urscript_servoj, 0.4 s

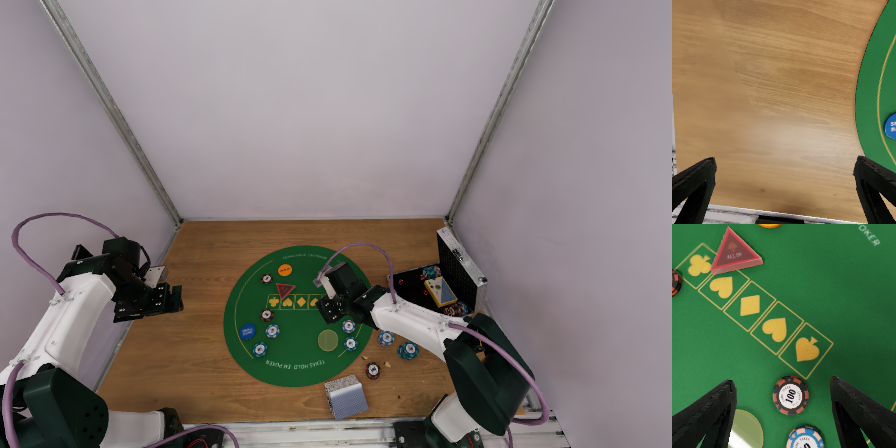R joints 39 92 56 -17 0 1, 316 -52 94, 46 37 -80, 62 -79 -1, 59. L joints 17 83 73 -70 1 7, 267 384 159, 16 3 -99, 17 -99 0, 88. Camera -64 -50 817, 69 -3 -72, -3 -100 1
servoj([0.6784, 1.5973, 0.9708, -0.3043, -0.0007, 0.0098]) # right
rq_move(85) # right
servoj([0.3005, 1.4439, 1.2664, -1.2302, 0.0148, 0.1234]) # left
rq_move(0) # left

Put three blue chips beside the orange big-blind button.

servoj([0.5972, 1.3709, 0.7940, -0.3470, -0.0099, -0.0098]) # right
rq_move(82) # right
